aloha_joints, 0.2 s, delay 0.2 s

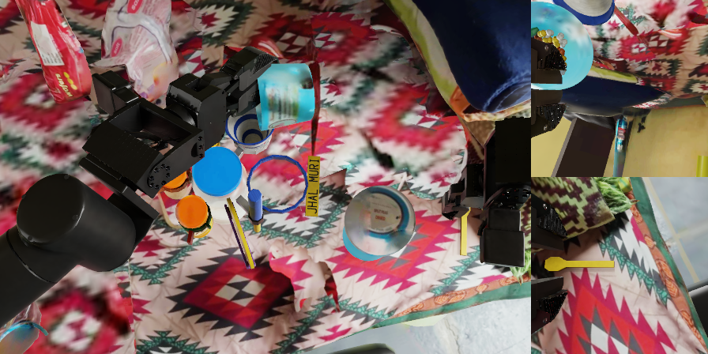R joints -60 -79 87 -109 34 -29 68, 299 -394 66, -7 -16 -98, 38 91 -18, 31. L joints -50 39 -65 -113 158 -17 26, 527 -77 284, 54 -75 -38, 41 -17 90, 6. Camera 158 6 865, 34 -8 -94, -23 -97 0
[-0.879, 0.688, -1.138, -1.977, 2.750, -0.296, 0.455, 0.08, -1.056, -1.377, 1.516, -1.897, 0.601, -0.512, 1.186, 0.38]

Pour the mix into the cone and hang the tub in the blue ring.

[-0.778, 0.725, -1.063, -1.914, 2.817, -0.148, 0.322, 0.00, -1.056, -1.377, 1.516, -1.897, 0.601, -0.512, 1.186, 0.38]
